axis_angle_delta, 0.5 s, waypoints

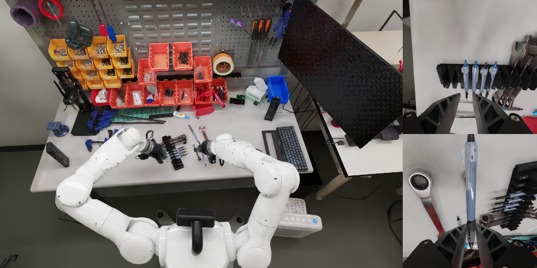R 510 13 105, 40 39 -83, -39 89 23, 11. L 457 197 93, 22 -42 -88, 89 46 -1, 16. Camera -103 -26 1216, 53 3 -85, 6 -100 0

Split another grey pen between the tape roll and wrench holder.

right position: 3.6 -2.0 -0.2; rotation: 0.57 0.09 -0.82 31.0; gripper: 0.0
left position: 1.3 -6.1 3.2; rotation: 0.09 0.06 0.99 11.9; gripper: 2.8
